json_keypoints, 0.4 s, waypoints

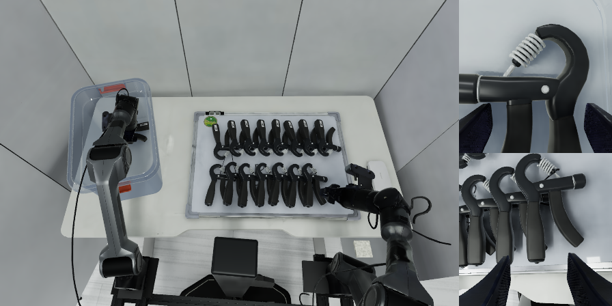R 214 -284 146, 42 33 -84, -12 -90 -41, 46. L 501 430 22, 10 30 -95, 97 16 16, 74. Camera -89 6 961, 47 2 -88, 3 -100 -1
{"right": {"points": [163.9, -324.2, 246.9, 218.0, -254.3, 159.2, 210.3, -314.1, 131.8]}, "left": {"points": [488.9, 394.0, 136.2, 547.1, 437.8, 29.9, 455.2, 422.4, 15.1]}}

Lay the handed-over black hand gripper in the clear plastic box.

{"right": {"points": [174.3, -288.9, 172.2, 234.3, -217.3, 89.8, 229.7, -277.4, 61.3]}, "left": {"points": [487.7, 389.5, 146.9, 545.8, 432.5, 39.8, 452.3, 416.8, 25.7]}}
